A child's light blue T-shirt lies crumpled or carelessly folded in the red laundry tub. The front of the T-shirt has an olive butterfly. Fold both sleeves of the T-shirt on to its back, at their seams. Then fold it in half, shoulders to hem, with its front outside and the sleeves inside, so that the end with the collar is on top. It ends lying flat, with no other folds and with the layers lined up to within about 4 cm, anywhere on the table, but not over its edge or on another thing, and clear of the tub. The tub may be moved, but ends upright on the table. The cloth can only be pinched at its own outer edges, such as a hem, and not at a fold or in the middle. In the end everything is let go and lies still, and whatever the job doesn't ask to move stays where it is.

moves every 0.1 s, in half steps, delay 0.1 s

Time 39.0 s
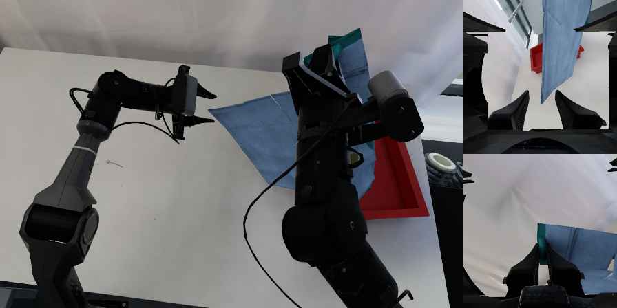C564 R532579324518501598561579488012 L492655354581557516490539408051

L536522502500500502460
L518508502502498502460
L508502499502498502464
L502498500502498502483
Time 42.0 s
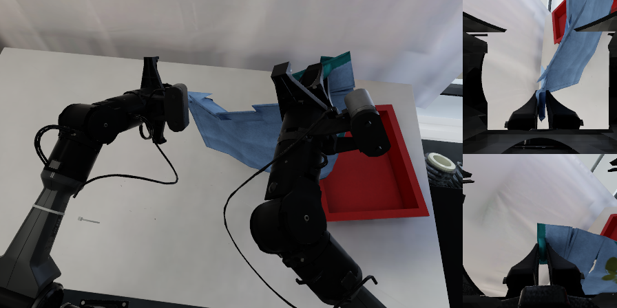C564 R532591325531509595553581475012 L474632349543559568500575434012

R479580513462484553490 L425390481551476554490
R472588515454482570490 L433384478549482559490
R462592517452480574490 L438376471547486559490
R456590519451482576490 L440374469547486559490
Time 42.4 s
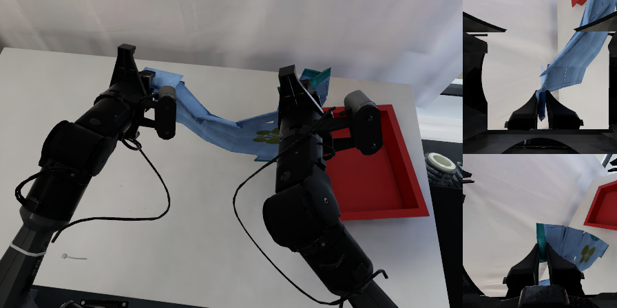C564 R529603328517535592532586461012 L463614344517545588482589458012

R450588524451482578490 L442376469547486559490
R453574528453484580490 L448394472548486563490
R457562529455486582490 L453410477550486567490
R469536560480494549490 L460452505530478537490
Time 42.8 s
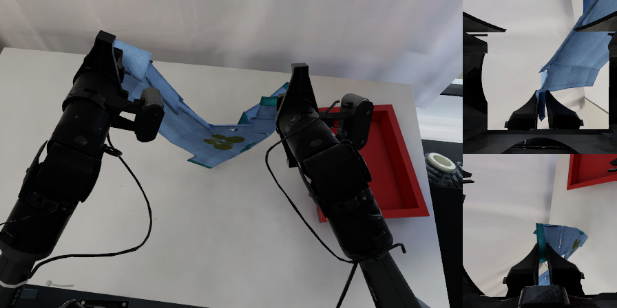C564 R524617332489560579500579439012 L455595339499523597455587479012

R481514593502504518490 L469486530514474502490
R490490624529512489490 L479526565499472474490
R500476641545518475490 L485554594488472463490
R504460634557514473490 L488568602486474463490
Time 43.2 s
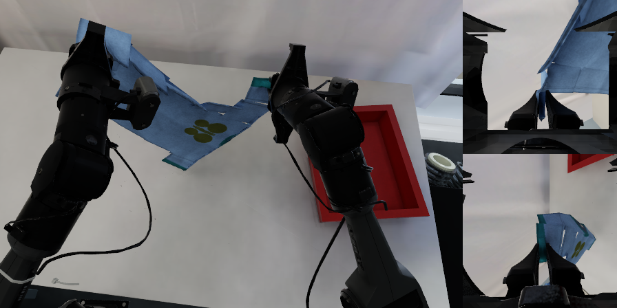C564 R522620347486558580491580440012 L450592343486514598456588481012

R502452621562508477490 L491572598486478467490
R497450595556500483490 L495564579491484475490
R497448575551496486490 L495554563494488481490
R499454557541494491490 L495540547494490485490
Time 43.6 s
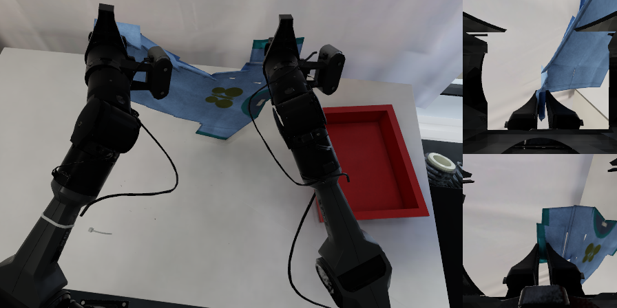C564 R523615366496533594501594467012 L449602358478524595474592471012

R501460544536494494490 L496532539497492488490
R500464536532494494490 L496530535497494490490
R498468534530494495490 L496530533495494491490
R497480525520496496490 L495522525497496494490
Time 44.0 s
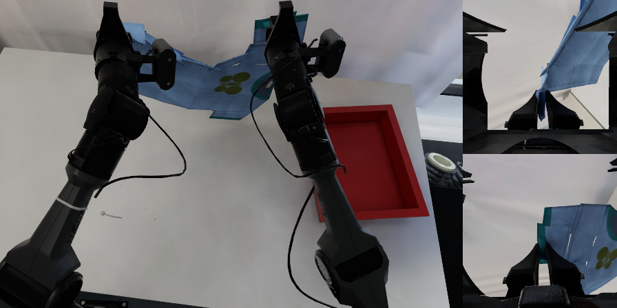C564 R523609374494516599506599485012 L449607364476527593482593468012

R496490515512498499490 L496516515
R497490506508498499490 L495512509
R496486500506498501490 L495510509
R496490500 L495510509
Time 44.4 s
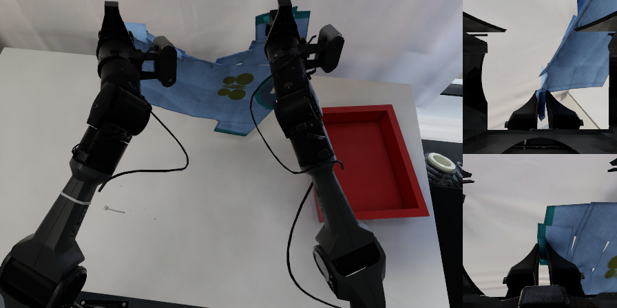C564 R523609376494511599508599490012 L449608365476528593485593468012

R498490500 L495510509
R496492500 L497510508
R498494500 L499508506
L500504504
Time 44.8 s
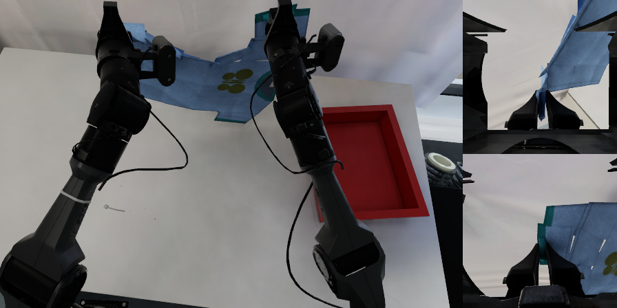C564 R523608376493509599507599491012 L448609366475529593485593467012

hold
hold
hold
hold
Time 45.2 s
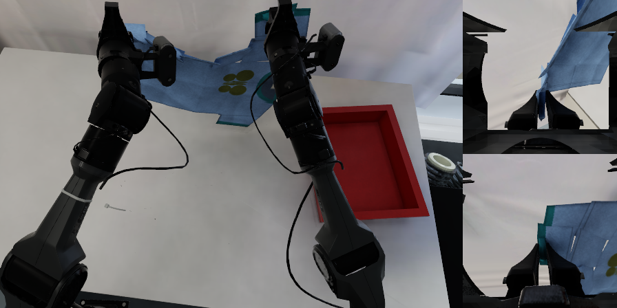C564 R523608376493509599507599492012 L448609366475529593485593467012

hold
hold
hold
hold
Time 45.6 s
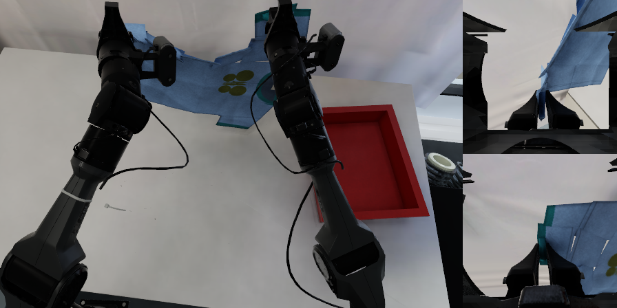C564 R523608376493509599507599492012 L448609366475529593485593467012

hold
hold
hold
hold
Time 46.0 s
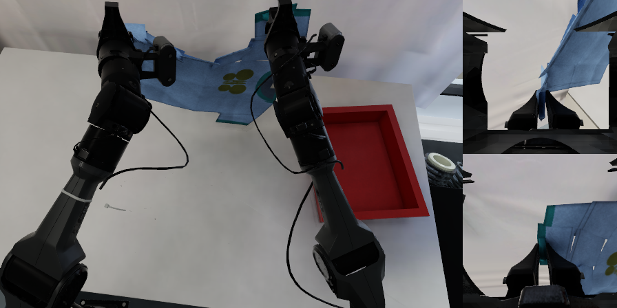C564 R523608376493509599507599492012 L448609366475529593485593467012

hold
hold
hold
hold
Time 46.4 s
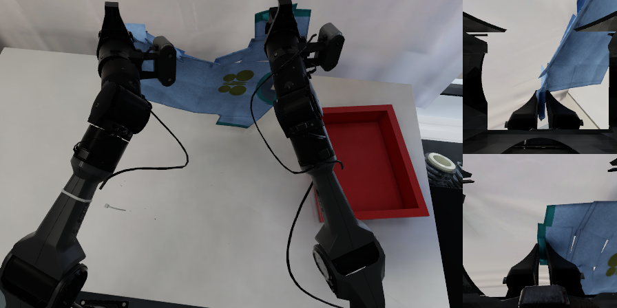C564 R523608376493509599507599492012 L448609367475529593484593467012

hold
hold
hold
hold
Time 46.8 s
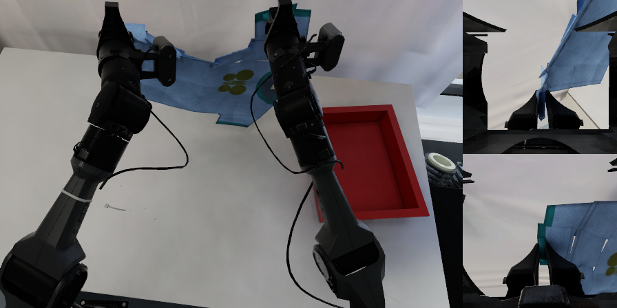C564 R523608376493509599507599492012 L448609367475529593484593467012

hold
hold
hold
hold
hold
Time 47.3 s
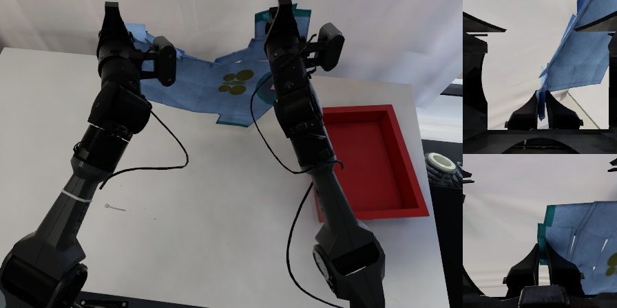C564 R523608376493509599507599492012 L448609367475529593484593467012

hold
hold
hold
hold
hold
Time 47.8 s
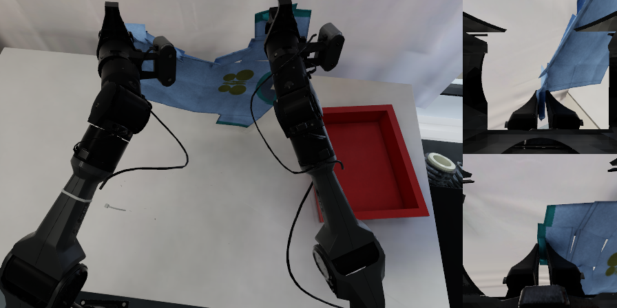C564 R523608376493509599507599492012 L448609367475529593484593467012

hold
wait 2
R499502492496502498490 L499504494
R498504484492504499490 L497508490498502498490
R494512462481508494490 L493522477497504494490
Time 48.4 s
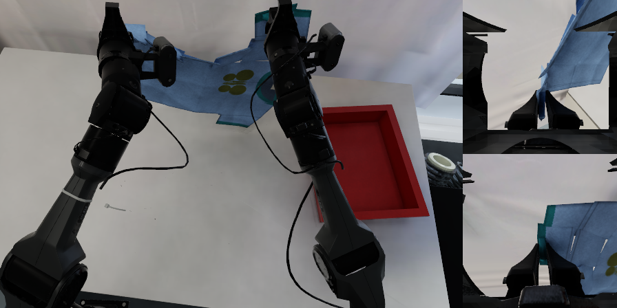C564 R523608376494510599507599491012 L448610367475529592484593466012

R487514441475512491490 L488526463499508490490
R476534414462516486490 L476556450494510485490
R464556396452518482490 L467586443490512481490
R453588373441510479490 L459620426481512478490
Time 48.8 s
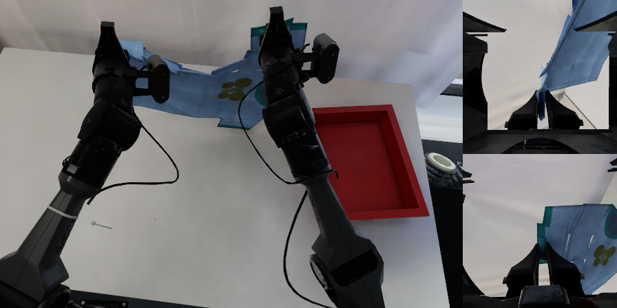C564 R520612367500525597512596475012 L445618361479533592484592464012

R449610355435502479490 L455640411475512475490
R440628334435486477490 L450656387469510473490
R437638322437476477490 L449666371465510474490
R432646315440468483490 L449668357459508477490
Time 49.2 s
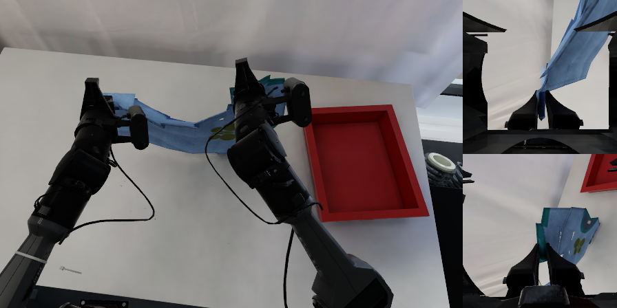C564 R510630343503556583525579445012 L435642345489550586492586449012

R432650315440466487490 L450666349457506481490
R439648328443470491490 L457654354460502485490
R445642339445474492490 L460642362462502488490
R450640351443480495490 L459634370467502492490
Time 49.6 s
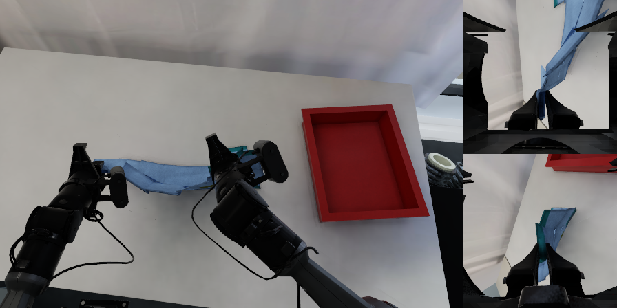C564 R498654314494580560542556429012 L424670320495570571498571430012

R451640357439484497490 L459634372467502494490
R453642357421500511490 L461636374459500497490
R453644355402516522490 L463634377451498498490
R456638362385538530490 L467620391445498498490
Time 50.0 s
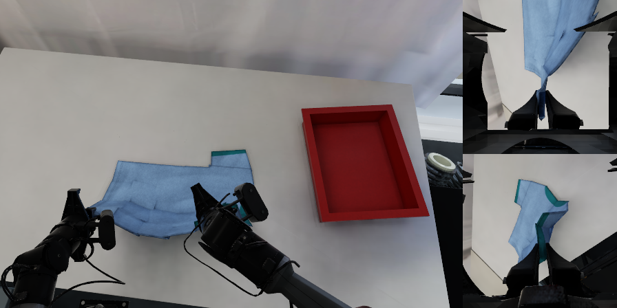C564 R489676292487595527546530416012 L415692300495583555500555417012

R459626372373552533490 L470610401443498499490
R478610396405538513490 L485580423460498499518
R490598415439516493490 L496556436476500501518
R499578440454512489490 L505508443488500499516
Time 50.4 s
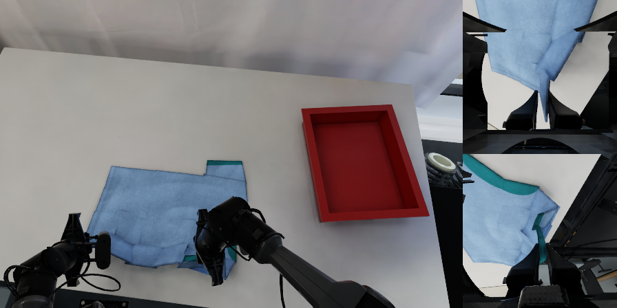C564 R483697274473593476523482404012 L410707286492594534501534406021

R501564456453522495490 L508470449494498499500
R501536472472524503490 L520432467495488491500
R500514484493520509490 L533410488492478481500
R495496495523508509490 L552418534491464473500
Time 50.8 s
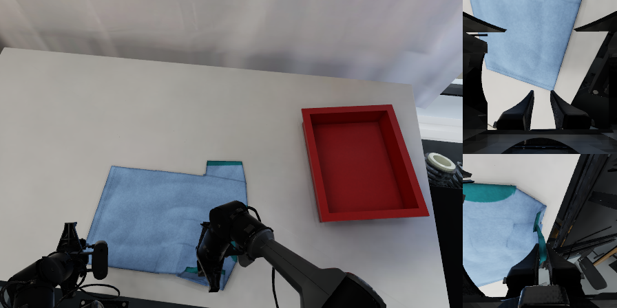C564 R483707268471588463514465407012 L410702281492595531505532405031

R494486501544500511490 L568436568491456471500
R496488496515502506490 L584458599488450469500
R499494488480506500490 L590468614489448471500
R502500484455508495490 L599480621489448471500
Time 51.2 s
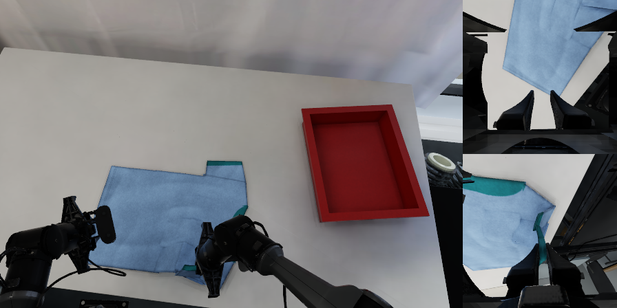C564 R482705270465591477513481403012 L420689294500596528530527408031

R504504479447506494490 L603486625489448471500
R512514479474488485490 L609496622487468475500
R518520482501472478490 L615500617487488479500
R517512494523462475490 L624508608486512486500
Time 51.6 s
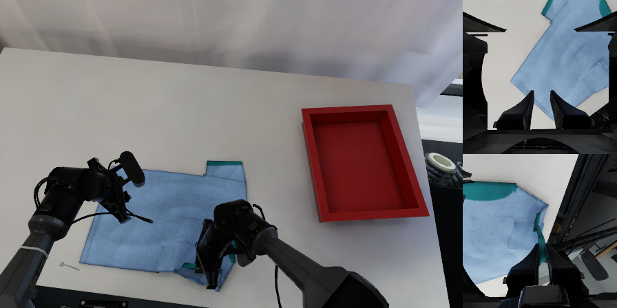C564 R482706270467587463512465407012 L436687318508597524553516417031

R517504504533456474490 L629514604486524486500
R514498513537458473490 L634520599486532487500
R514496518541458473490 L636524595486534487500
R515498524541460471490 L639530586486536487500
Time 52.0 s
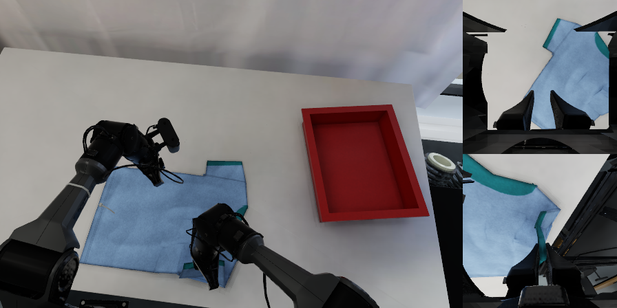C564 R482706273484596477531483407012 L456690338516597518544509410031

R516500530543462471490 L638536580488536487500
R515506559533480476490 L631540567492534487500
R514516587524498481490 L623542556498530486500
R514526589514506484490 L604536542501524488500
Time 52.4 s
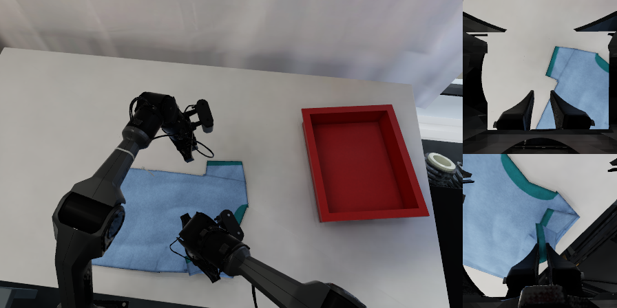C564 R482705282496600499547501412012 L477696355524596512527505404031

R517534579510508485490 L590532532503520488500
R517520542505506487520 L560518511501514492500
R514502514501504492520 L534508496497508494500
R512494499499502494514 L521500487496504496500
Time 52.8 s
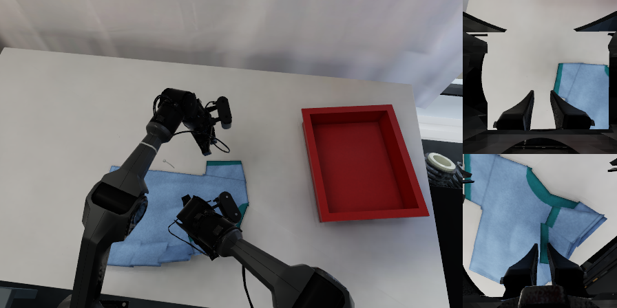C564 R482708294500600506546506411023 L488702362529595513519507402031

R511496493 L516498486496504496500
R513498492497502494500 L514498486496504496500
R513498492497504494500 L513500486496504496500
R513498492497504494500 L511500487
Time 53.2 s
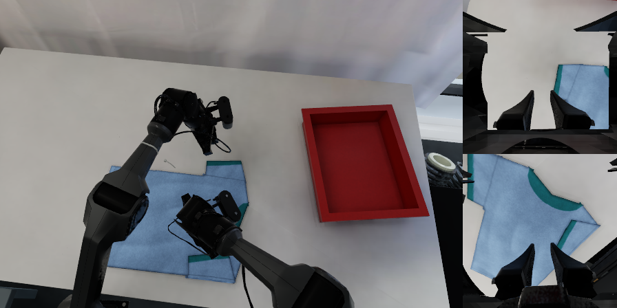C564 R482708295500600507546506411030 L489701362530595512518507402031

R513498492497504494500 L509500491
R509498493 L505500493
R507498495 L502502496
R504500496
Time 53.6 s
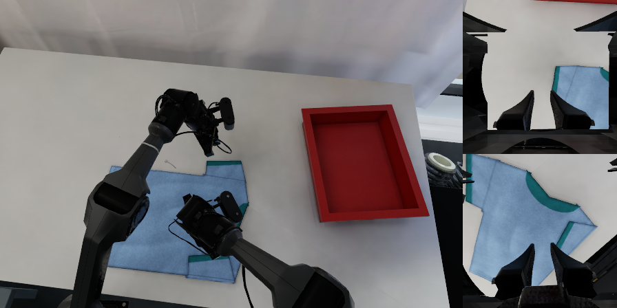C564 R484708294502600506545504411030 L490701361531594511517506402031

hold
hold
hold
hold
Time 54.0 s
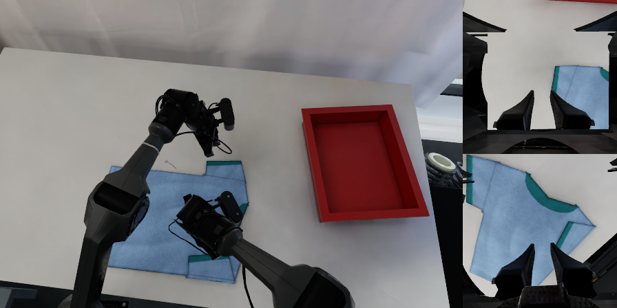C564 R484707294503600506544504411030 L490702361531594510517505402031

R500476498502498504500
R498450500507498509500
R520412498514500514506
R542388497518504516506
R586396498517508510500
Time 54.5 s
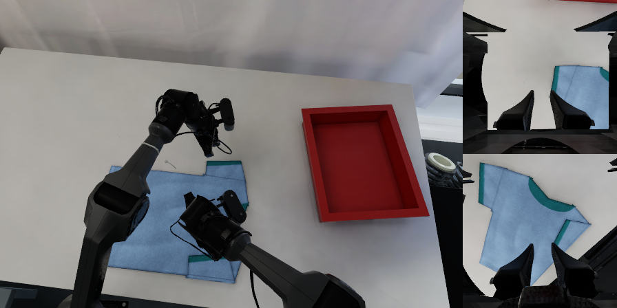C564 R485698293498599510544510411034 L490702360531594510517505401031

R619414500516514502500
R643442497514518496500
R652458494513520492500
R656470492513524490500
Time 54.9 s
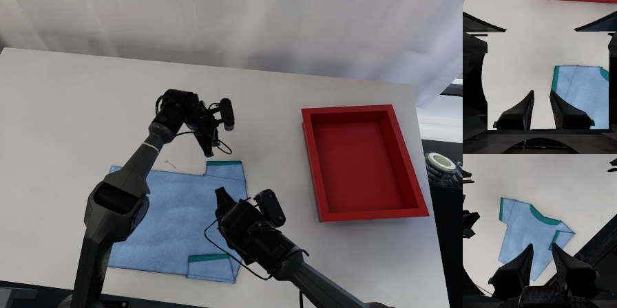C564 R505683292497598520537519409036 L490702360531594510517505401031

R658474493513526490500
R656482494513528488500
R654486494513528488500
R630492495511524487500
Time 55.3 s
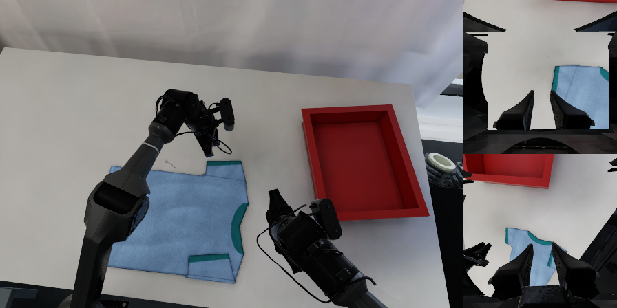C564 R532678289506596526524524406036 L490702361531594510517505402031

R610496495509522487500
R596498495509518487500
R594498495507518487500
R562498499505512491500
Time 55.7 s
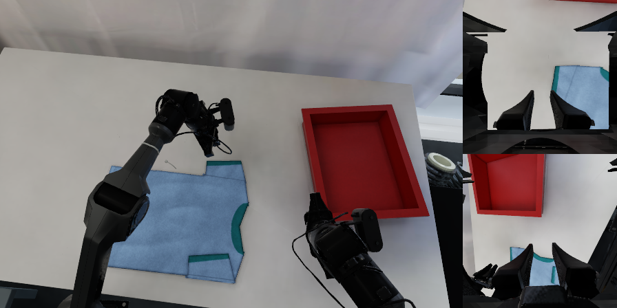C564 R551677288517594530513528405036 L490702361531594510517505402031

R530500502504506496500
R508500503
R502502504
R502500504
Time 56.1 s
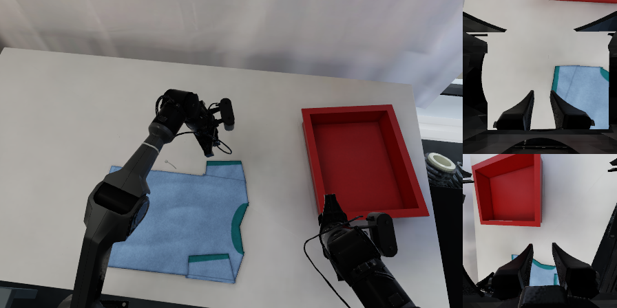C564 R557676287520593530510529405036 L490702361531594510517505402031

R502500504
R500500504
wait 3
L500528484496508502500
L500556470493516505500
L501584454489526507500
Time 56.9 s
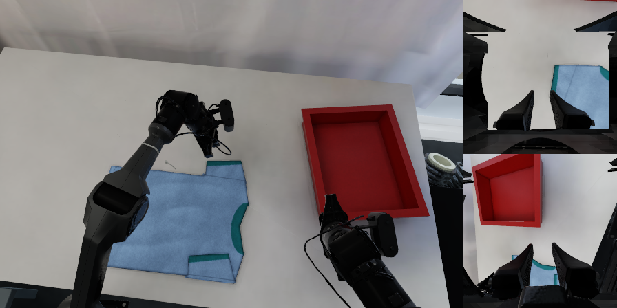C564 R557676287521593530510529405036 L490704359531595509515504401031

L504600447487530508500
L508584463491522505500
L508568481494512503500
L507558493
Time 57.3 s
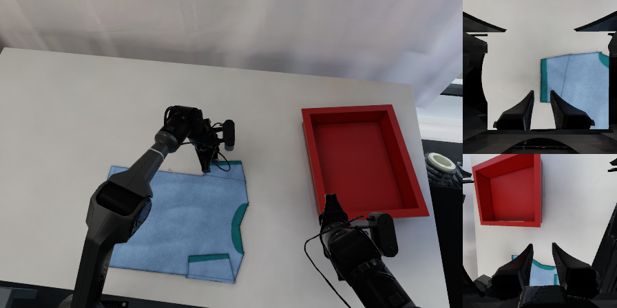C564 R557676287521593530510529405036 L491717352528596499501499400031

L506554497
L506540497498500500468
L504528496496500500468
L502518496496500500483
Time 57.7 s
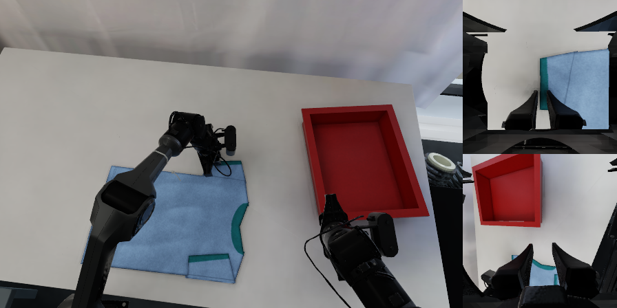C564 R557676287521593530510529405036 L492723352528596499500499400014

L502514496498500500489
L500512496498502500489
L500512496498502500489
L500510496
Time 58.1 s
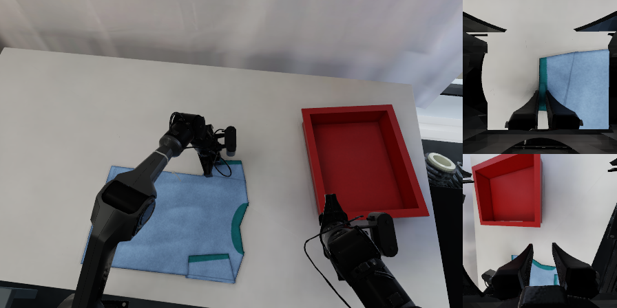C564 R557677287521593530510529405036 L492723352529596499500499400011

L500508496
L500506498
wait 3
L499476494505502495490
L499452490511504491490
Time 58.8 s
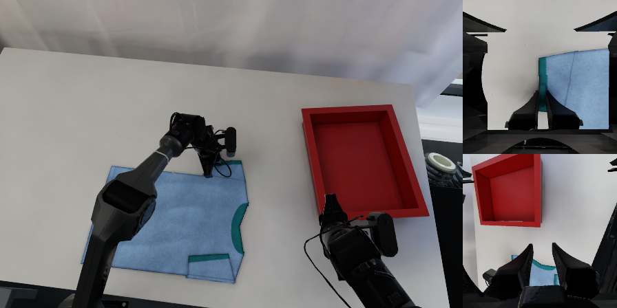C564 R557677287521593530510529405036 L492724352529596499499499400011

L498428482518506486490
L498408480524508483490
L497402472526510485490
L494406464525510487490
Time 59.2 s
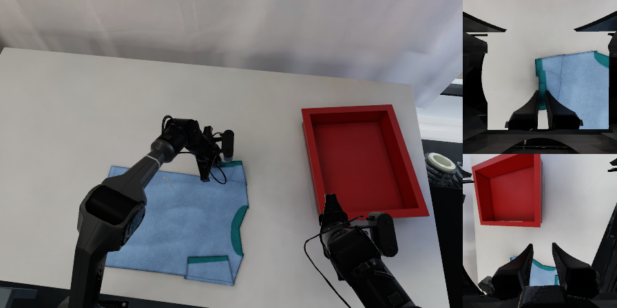C564 R557677287521593530510529405036 L492715346535594504495506400011

L491424455523512489490
L491440445521512493490
L491460443522514497490
L495474440522514499490
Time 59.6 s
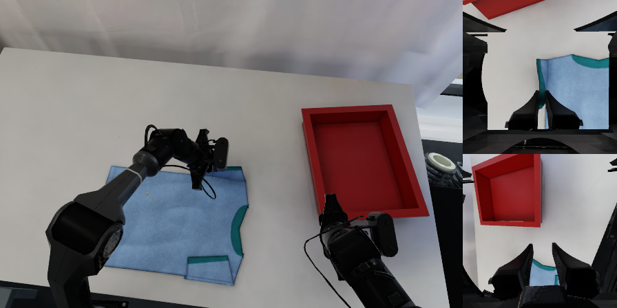C564 R557677287521593530510529405036 L490705338540591511488517402011

L498494450522512501490
L498508462523510503490
L496496480516506502520
L495478493510502499520
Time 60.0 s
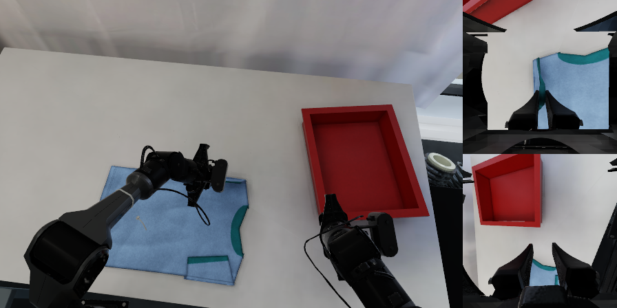C564 R557677287521593530510529405036 L489706328539591517481526405013

L492448499506496497519
L488428497504492498507
L491442491494464497500
L497464488487438495500
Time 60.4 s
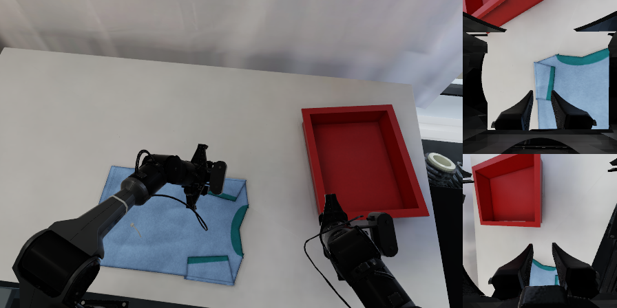C564 R557677287521593530510529405036 L489700326539590519484528405034

L509480487485418494500
L516488482483412494500
L525494475483408494500
L533496470483406494500
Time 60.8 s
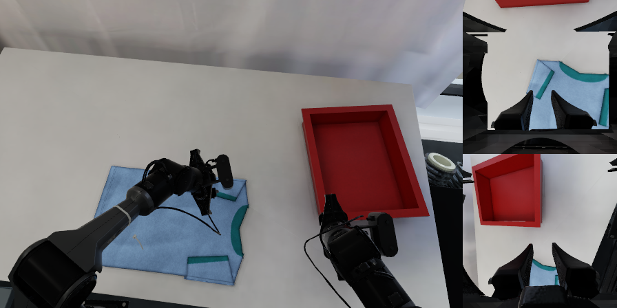C564 R557677287521593530510529405036 L490699323531592524525517405035

L544498465483406494500
L552506460483406494500
L555514457483412496500
L556518459485418496500
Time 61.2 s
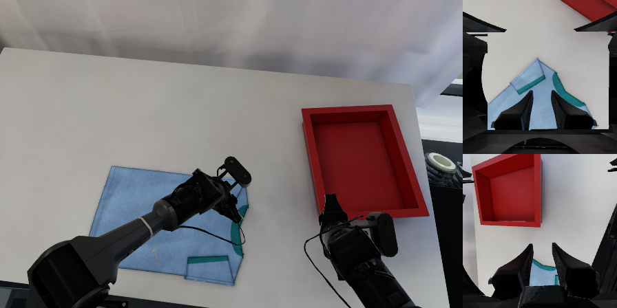C564 R557677287521593530510529405036 L497701315519594527570506428035

L550516466490430497500
L545514471492440497500
L527504487496462498500
L510496499500480500500
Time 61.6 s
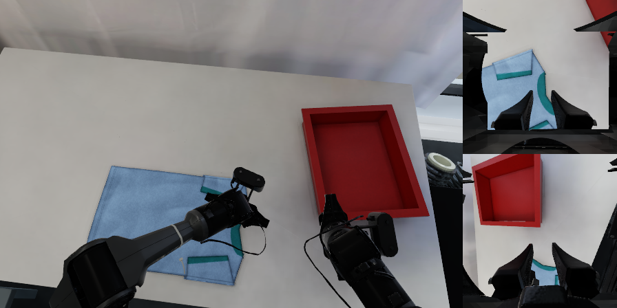C564 R557677287521593530510529405036 L505705307511596524591500459035

L501492508504492500500
L499490510
L499490510
L499490510
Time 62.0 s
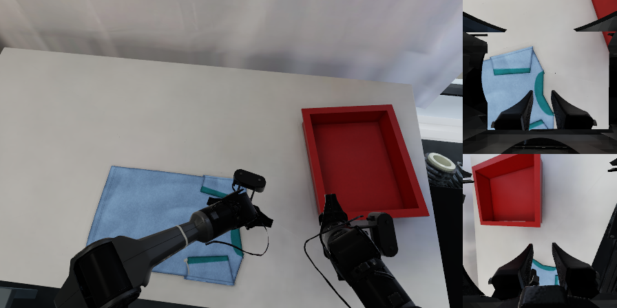C564 R557677287521593530510529405036 L506706307509597524593500464035

L501490508
L501492506
L500494504
L500496502
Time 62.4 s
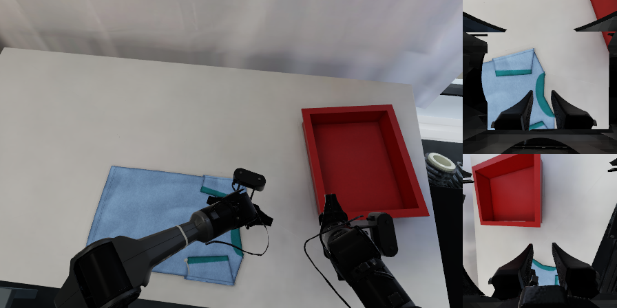C564 R557677287521593530510529405036 L506705308509596526593501464035

L500496502
L500496500
hold
hold
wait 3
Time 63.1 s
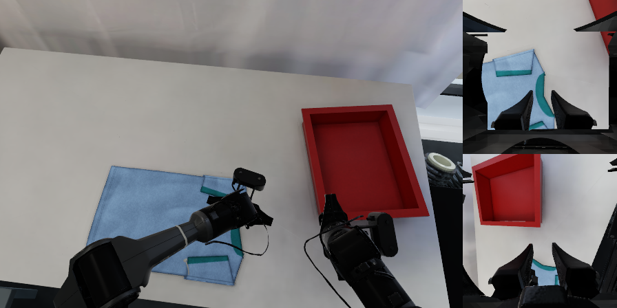C564 R557676287521593530510529405036 L506705308509596526593501464035

hold
L502530500
L502560502500502500500
L504588500
L502610498
L500598496
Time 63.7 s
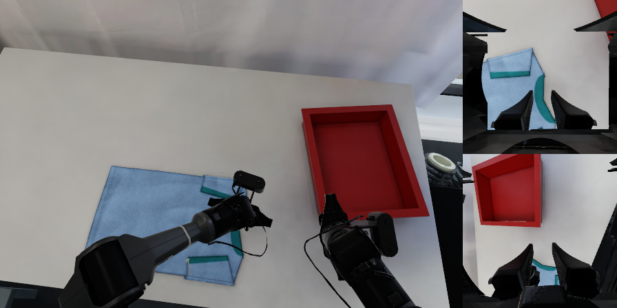C564 R557676287521593530510529405036 L506712308510596527593500464035

L502580496
L502548496498502502465
L502528496498502502465
L500518496498502502480
